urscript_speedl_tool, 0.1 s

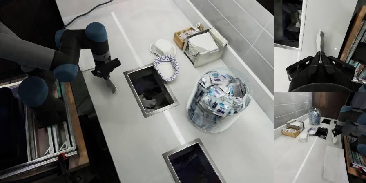R -153 828 596, 0 100 0, -82 0 -58, 4. Camera 896, 0 85 52, 100 0 0

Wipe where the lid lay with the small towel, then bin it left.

speedl(in_tool([-0.193, -0.195, 0.010, 0.00, 0.00, 0.28]), a=5)
rq_move(255)
